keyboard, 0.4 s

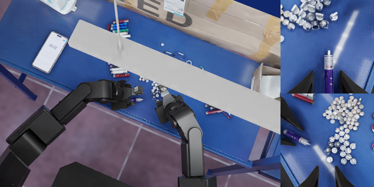R 87 1315 291, -35 80 49, 86 7 50, 22. L -14 1370 314, 58 82 3, 5 0 -100, 35. Camera 1387, 1 97 24, 100 -1 0

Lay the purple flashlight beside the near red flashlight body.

R> d1 r9 s2 i2 q2 j2 L> r1
